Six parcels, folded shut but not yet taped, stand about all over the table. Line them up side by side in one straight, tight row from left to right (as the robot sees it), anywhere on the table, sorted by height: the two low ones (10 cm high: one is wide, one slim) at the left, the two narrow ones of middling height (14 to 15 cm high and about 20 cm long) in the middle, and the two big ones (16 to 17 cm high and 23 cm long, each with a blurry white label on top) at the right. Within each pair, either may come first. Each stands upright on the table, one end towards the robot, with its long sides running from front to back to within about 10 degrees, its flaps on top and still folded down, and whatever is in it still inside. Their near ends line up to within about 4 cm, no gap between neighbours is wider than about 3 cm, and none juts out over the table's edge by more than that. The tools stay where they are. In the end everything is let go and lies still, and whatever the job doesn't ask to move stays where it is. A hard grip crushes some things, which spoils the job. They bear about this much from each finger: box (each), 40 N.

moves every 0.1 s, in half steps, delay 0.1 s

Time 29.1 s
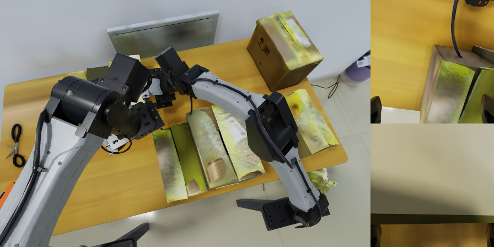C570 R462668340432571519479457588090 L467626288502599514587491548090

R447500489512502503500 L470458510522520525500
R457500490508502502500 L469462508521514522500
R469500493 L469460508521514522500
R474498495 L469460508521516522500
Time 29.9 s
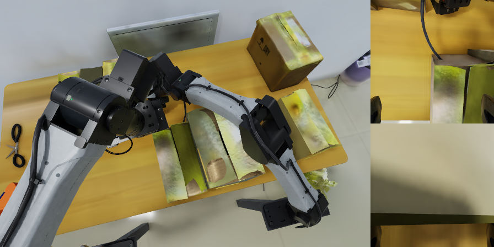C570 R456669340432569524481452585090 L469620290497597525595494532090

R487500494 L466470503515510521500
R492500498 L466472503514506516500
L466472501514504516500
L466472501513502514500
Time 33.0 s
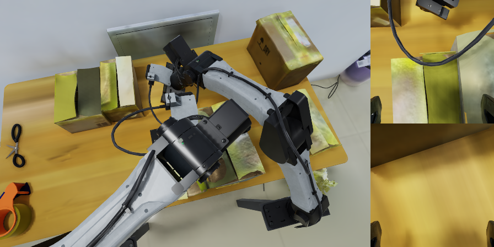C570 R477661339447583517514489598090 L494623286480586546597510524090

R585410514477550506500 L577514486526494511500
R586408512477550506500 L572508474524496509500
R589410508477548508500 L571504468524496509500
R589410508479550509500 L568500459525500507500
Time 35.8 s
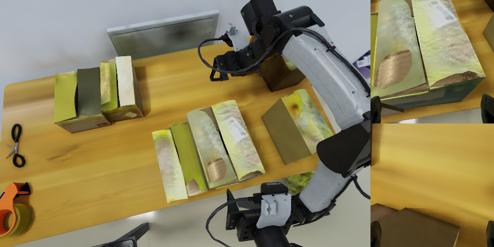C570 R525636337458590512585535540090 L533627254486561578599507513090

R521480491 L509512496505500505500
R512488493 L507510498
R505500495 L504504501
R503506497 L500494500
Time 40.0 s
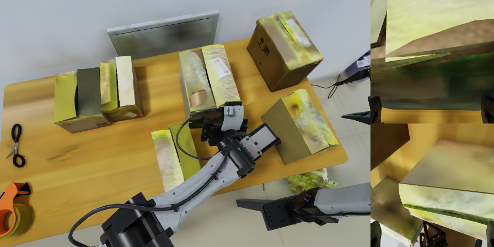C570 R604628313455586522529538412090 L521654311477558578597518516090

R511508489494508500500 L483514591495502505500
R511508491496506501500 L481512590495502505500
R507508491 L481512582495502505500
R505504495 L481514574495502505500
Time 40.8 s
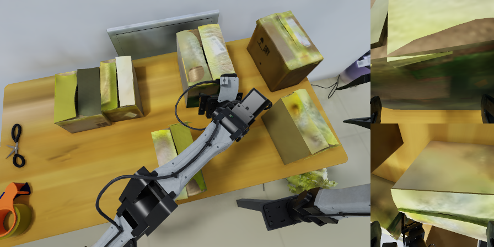C570 R605630311454586522524536410090 L519654331475558578597519517090

L491510504493502502500
L494506486495502503500
L497476474488508505500
L496448470483516508500
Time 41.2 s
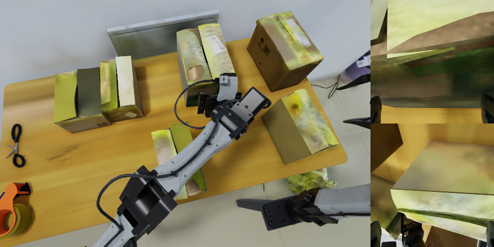C570 R606630311454586522524536410090 L517655330473559576596522517090

L508412471485520502500
L517380478488530497500
L514366481487536494500
L511386484489532495500
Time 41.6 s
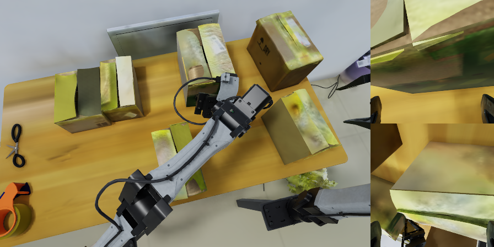C570 R606630310455587522524535410090 L516648326474566570595531506090

L502396499489538495500
L489408509487544496500
L476416520486552498500
L467414530488554497500
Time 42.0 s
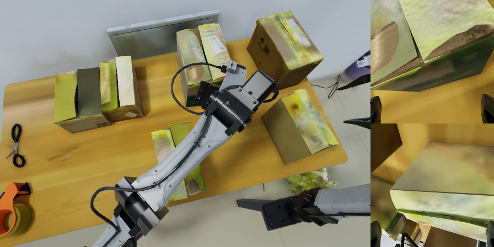C570 R606630310455587522524535410090 L516637325485572568594531487090

L466416532493558496500
L472424532495562495500
L475432528497566495500
L475436528502566494500
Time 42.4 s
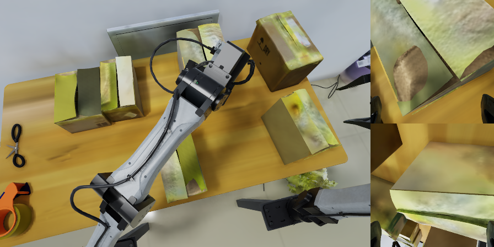C570 R606630310455587522524535410090 L509631332500577564589530465090

L475436528507568491500
L475434524508568492500
L472444517508568494500
L476452518512568493500
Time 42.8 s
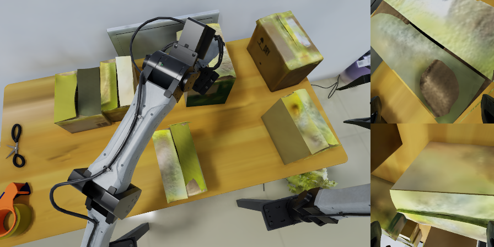C570 R606630310455587522524535410090 L501626339517576562577529443090

L479458517515568492500
L481462517517568490500
L480468513522566489500
L481468515524566488500
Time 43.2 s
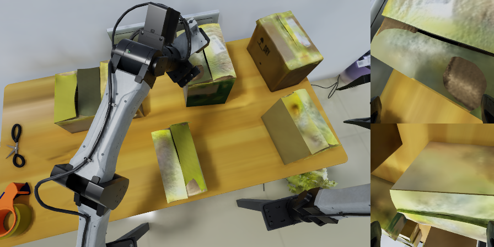C570 R606630310455587522524535410090 L494624345535573559561530427090

L479484507524564490500
L482482505526564489500
L486496504526560489500
L491494502527554487500
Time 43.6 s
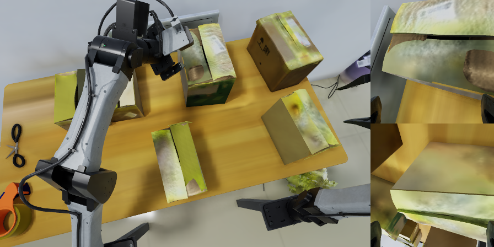C570 R606630310455587522524536410090 L488623350552565556543537418090

L497506495520548489500
L501506490517540490500
L504502493517536490500
L500512492513530491500
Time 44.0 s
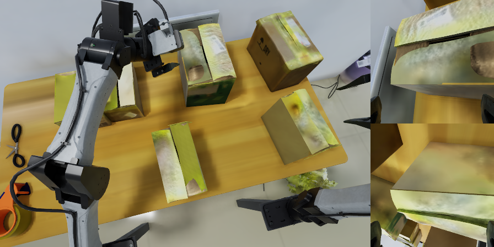C570 R606630310455587522524536410090 L486624352563557552529545415090

L497506495513528489500
L495514496511526491500
L495508495509524490500
L500512494504520493500
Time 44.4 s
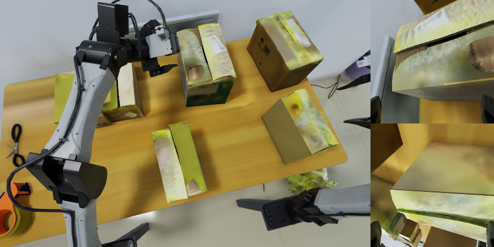C570 R606630310455587522524536410090 L486624352569552550522550416090

L502516494502516494500
L502514494502512494500
L502506494502510494500
L500504494500510494500
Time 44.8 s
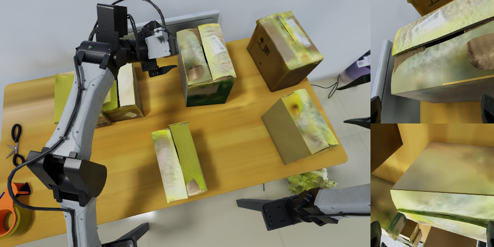C570 R606630310455587522524536410090 L486626353571551548520551416090

L498500493500508494500
L499502496499506496500
L501504498
L502506499
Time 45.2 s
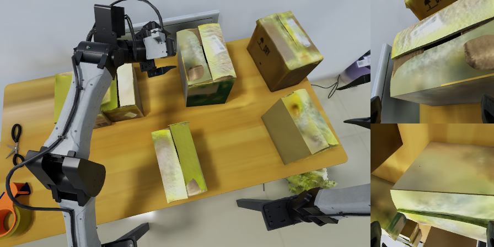C570 R606630310455587522524536410090 L486625352574549546518551416090

L502506501
L499508502
L499508502
hold
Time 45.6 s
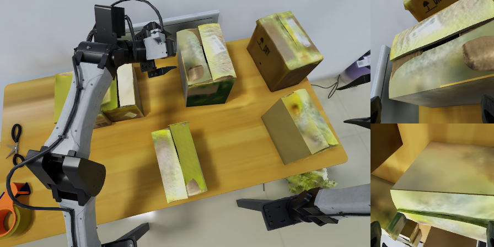C570 R606630310455587522524536410090 L486626352575549545517551416090

hold
hold
L487520501499496502500
L475542501497494503500
L474556497495492505500
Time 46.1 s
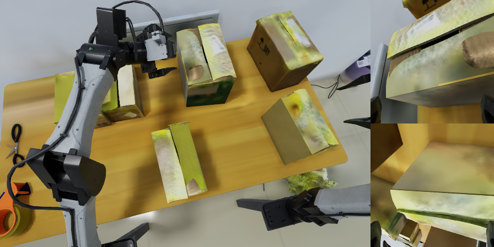C570 R606630310455587522524536410090 L486630352574550544518549415090

L478538498501492504500
L487528494504494507500
L494518492506496508500
L505512495509498505500
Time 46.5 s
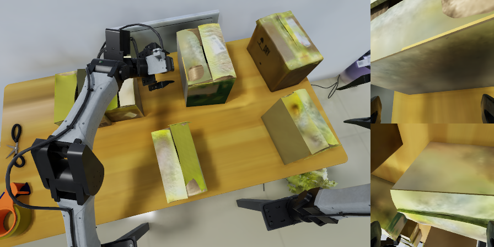C570 R606630310455587522524536410090 L483647351572555542519543412090

L516510496512500503500
L528514495513502499500
L540522492511504497500
L552506494507504498500
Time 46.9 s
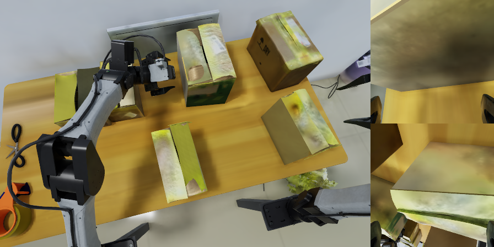C570 R606630310455587522524536410090 L484656352572554544518547414090

L559494498
L566486502502498492500
L571486507504494485500
L574492510503498480500
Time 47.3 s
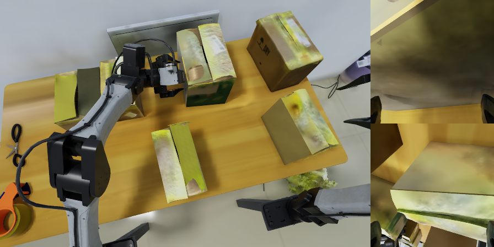C570 R606630310455587522524536410090 L492656352574550545517551416090

L579504506498504477500
L586508505506504485500
L594504506514504494500
L603496504522504502500
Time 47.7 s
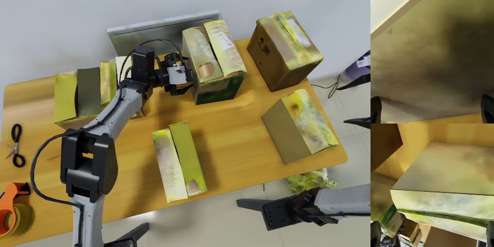C570 R606630310455587522524536410090 L501657355578540548522555419090

L604492506529502506500
L601490512533502507500
L594488514537500508500
L587486516530496513500
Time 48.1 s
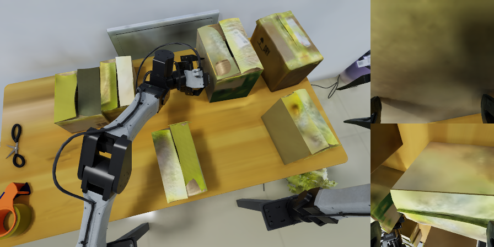C570 R606630310455587522524536410090 L514658356578535552519566427090

L577486513521492514500
L568486511515490513500
L560486509511488511500
L552488506507490510500
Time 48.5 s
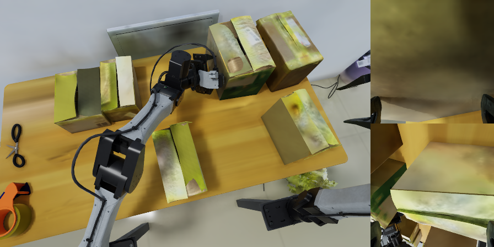C570 R606630310455587522524536410090 L524658359574535557516573434090

L545488504504490507500
L541490503505492505500
L539490501505492505500
L539490501505492505500
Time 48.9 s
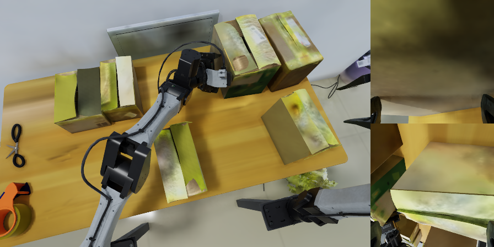C570 R606630310455587522524536410090 L528657360570538561516574435090

L540490499503494505500
L538492498503494505500
L533492495
L529492494
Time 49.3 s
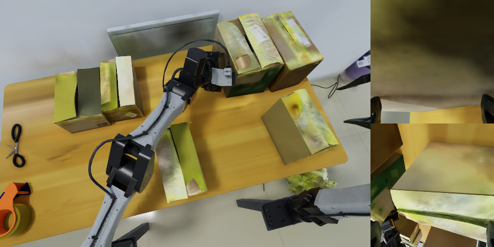C570 R606630310455587522524536410090 L530657361566540563516575436090

L527492491
L526492491
L526492491
L526492491
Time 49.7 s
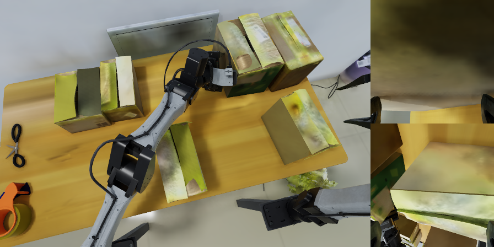C570 R606630310455587522524536410090 L530657362565540564516575436090

L523492492
L519492493
L514494494
L507494496
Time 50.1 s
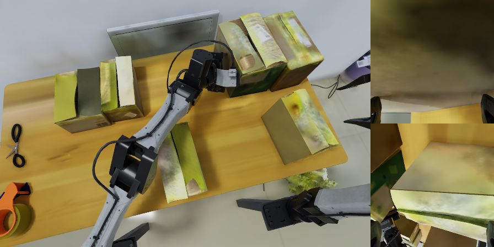C570 R606630310455587522524536410090 L533657361565540565516576437090

L502494499
L501496498
L501496498
L501496498
hold
L501496498
L501496498
hold
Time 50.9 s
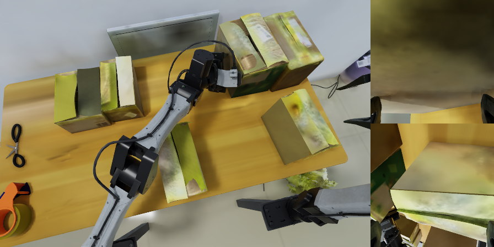C570 R606630310455587522524536410090 L533657361565540564516576437090

hold
hold
hold
R522512510499498498500 L482492497
R544524521497496495500 L466486495
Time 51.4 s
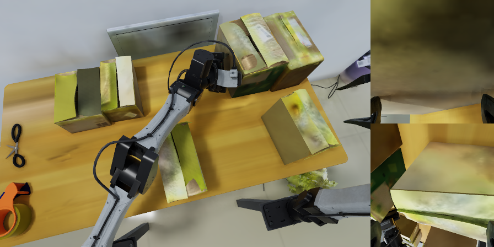C570 R606630311455587522525536410090 L533657360566539564516576437090

R545554519489490501500 L467470484485490500500
R533582509479486507500 L468430487479478500500
R518594501476482512500 L471390486476468497471
R510596494476480512500 L479368488480460497471
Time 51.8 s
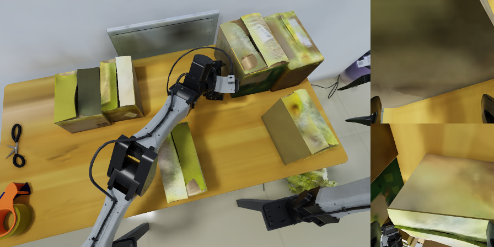C570 R611637313453587516527532409090 L531664354564552556513565425082

R496594484473480515500 L481362486483456495487
R484594477470480519500 L476368483483452495500
R461588468469482522500 L469382479483448495500
R442580461468484524500 L467388478483444493500
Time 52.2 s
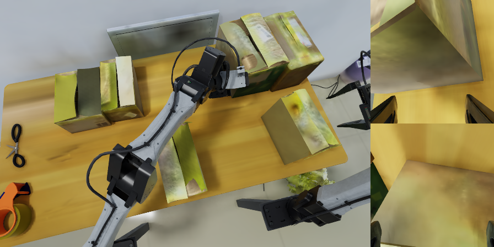C570 R612649312445584502532523408090 L532654346555564554523550416062

R434554463477486516500 L466392472485442494500
R434534469485490510500 L466392467488440492500
R435520471493496504500 L465392463490438493500
R431506470 L464392459492438492500
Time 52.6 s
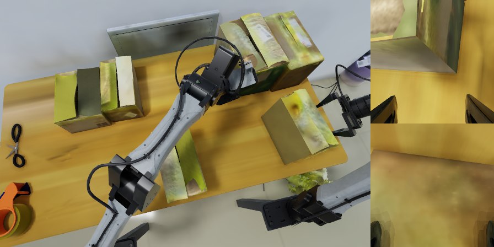C570 R603658307439579489537516408090 L532647336542575552541536416062

R423496470498506501500 L462396456496436493500
R416496468497508503500 L460400451498434493500
R412506467494510507500 L460406449502434494500
R412512467494510507500 L460410449504434493500
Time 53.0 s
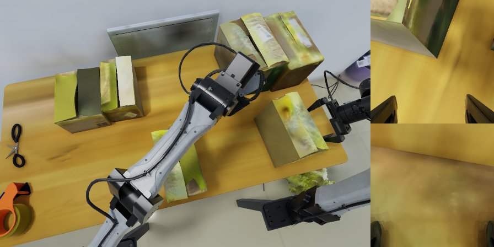C570 R594658303441580491537517409090 L531640324529581551560526424062

R416524468492510508500 L455418446506434493500
R416530468492512508500 L450430442505434497500
R418536467490512507500 L448444440506436500500
R417536464490512507500 L450448442511436499500
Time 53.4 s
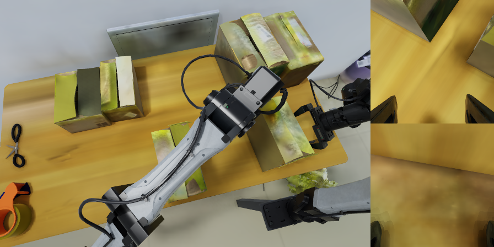C570 R583662299441581494535518408090 L531633310517583553577522440062

R415526462489512509500 L448452442515438498500
R414518459487512509500 L443450443517440499500
R411508460487512509500 L442452442519442497500
R411504460488512507500 L441454444524444496500
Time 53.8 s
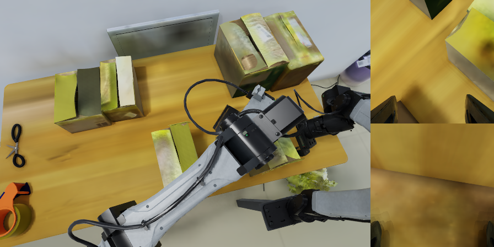C570 R571666295441581495533518407090 L529632296504584555589522459062

R412502459487514509500 L439458443526448497500
R414504459485516508500 L437460443528450497500
R414504457483516508500 L437462445530452496500
R414506457483516508500 L438464447533454495500
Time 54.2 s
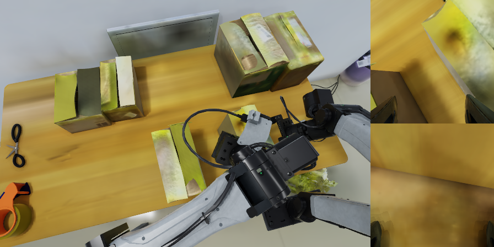C570 R558665292441580498531521407090 L526631282494581558595523478062

R415506455481516507500 L436466449535456493500
R417508454480516505500 L436468449537458494500
R447510460479516502500 L435468451540460492500
R477514471479514500500 L436468453541462489500
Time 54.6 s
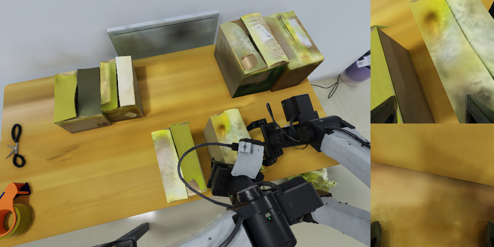C570 R545664289438579500528522406090 L520632269485577563597523495062

R495516480484512500500 L436468455543466487500
R497516482490506499500 L436466455544468485500
R499516483492502500500 L437472459546472484500
R499516481492500500500 L440478462547474482500
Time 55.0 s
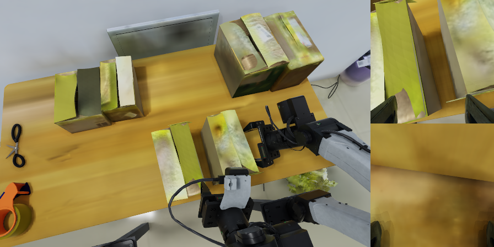C570 R543665287438579499523517404090 L513634256479570568597520510062

R498512485 L442484471544480483500
R498506491 L449486482540484484500
R497504495 L455484489537488486500
R499502498 L468476503530490488500
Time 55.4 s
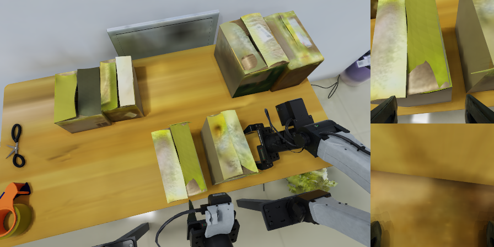C570 R543666286439579497523515404090 L506637247476562575597514520062

L473476507528494489500
L475476508527496491500
L474478505526500495500
L477476506524500494500
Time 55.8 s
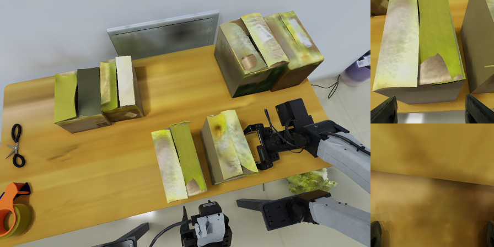C570 R543666286439579497523514404090 L503639244475559577597509524062

L479476509523500494500
L481474509522502496500
L481476509522502496500
L481476509521502498500
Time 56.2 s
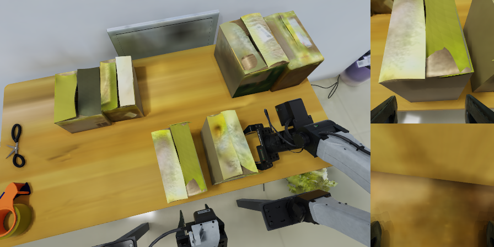C570 R543666286438579497523514404090 L501640241476557579597506525062

L484474514521502498500
L487470517519502497500
L490468520519504499500
L492468521516504500500
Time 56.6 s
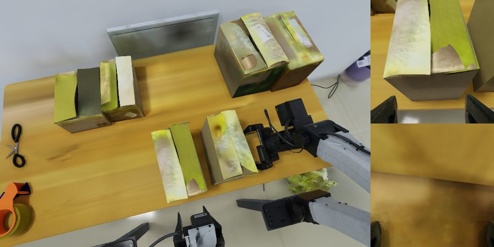C570 R543666285438579497523514404090 L500641240476555580596504526062

L491470518516504500500
L491470518516504500500
L493474517515504500500
L498480514512504501500
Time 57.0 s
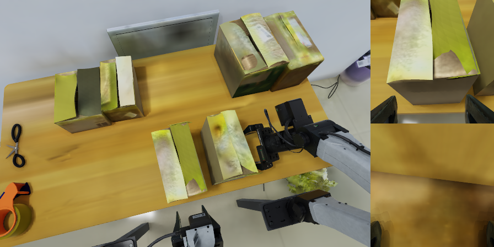C570 R543666285438579497523514404090 L499639241477553582597503525062

L499488510508502502500
L500494508
L499498504
hold
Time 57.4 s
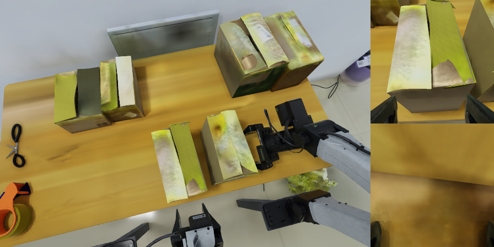C570 R543666285438579497523514404090 L499637242478549584597503524062

hold
hold
R515494504 L506514485492502498500
R531488507 L513524468487506496500
R535458514507494491500 L511542468483504495500
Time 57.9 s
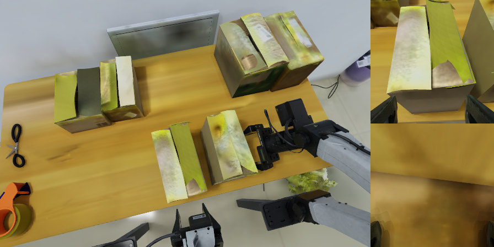C570 R544666284438579495523512403090 L499637242478550584597502524062

R530430527516488486500 L508554471483502495500
R524422540523486484500 L503552480484500498500
R530422540527484477463 L500550485485498500500
R536418533525482472463 L499552489487496503500
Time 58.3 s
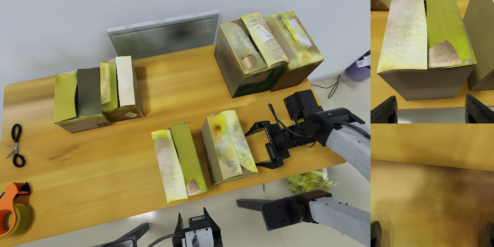C570 R547657284442581490529509405080 L501644240481555581597499524062

R538416534525482470484 L498556491487494503500
R534414533528476466500 L493554510488492505500
R532418528527472462500 L487554530492490508500
R525442524523476469500 L486542529493492510500
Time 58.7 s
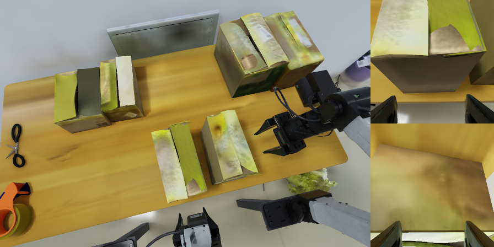C570 R551642287453588490539511409054 L500649240480558579596496527062

R517454521526474468500 L487530530492498512500
R513458512522470465500 L490522535493502509500
R505456512527466462500 L485518546495504509500
R504460514529464463500 L480508555495506509500
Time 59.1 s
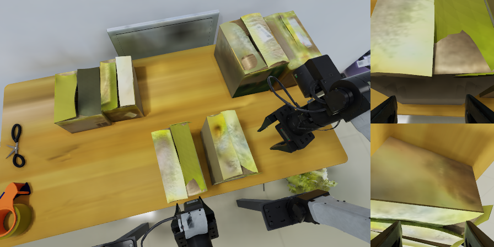C570 R551634287466594491555512417054 L498653247476559577595498531062

R507470512529464463500 L478498564497508510500
R509476513529464463500 L476494572497508510500
R509480513531462465500 L473496575498510514500
R511482513531462465500 L474498576498512514500
